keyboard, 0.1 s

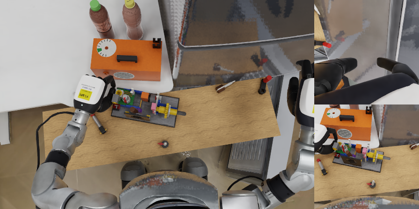R 374 610 220, 1 60 80, -4 -80 60, 36, tips -19 97 190, -19 147 197, -18 100 111, -38 101 108, -57 106 101. L -153 838 245, 54 75 38, 8 -50 86, 0, tips 9 114 181, 11 128 187, 12 102 112, 31 108 109, 49 113 101. Camera 891, 0 98 21, 100 0 0

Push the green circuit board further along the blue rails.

R> z4 L> d2
